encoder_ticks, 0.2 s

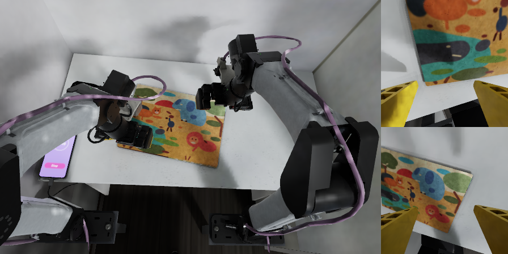R joints 10 97 72 -54 -11 3, 334 -140 98, 15 21 -96, 16 -97 -19, 94. L joints -20 87 49 -45 9 -9, 237 115 39, 5 -18 -98, -21 -96 17, 94. Camera -8 -7 695, 41 -8 -91, 2 -100 10
2164,3155,2870,1433,1928,2082,94,1816,3039,2602,1535,2149,1941,94

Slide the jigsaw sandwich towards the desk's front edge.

2192,3227,2936,1411,1884,1840,94,1720,3028,2650,1409,2041,2081,94
